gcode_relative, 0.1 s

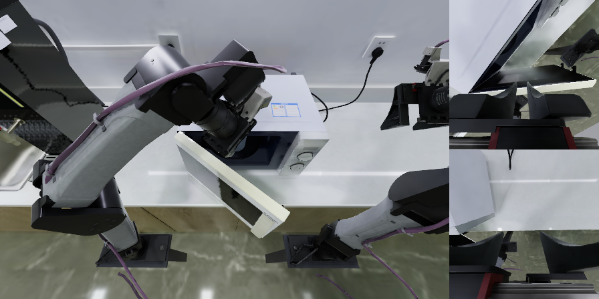R 276 -475 311, 50 -1 -86, -1 -100 1, 87. L 197 3 311, 34 -37 -86, -74 -68 0, 23. Camera -48 12 668, 56 0 -83, 0 -100 0

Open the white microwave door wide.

T2 G91 G1 X3.0 Y-6.9 Z-13.9 A-0.4 B-0.2 C-0.3 S22.2
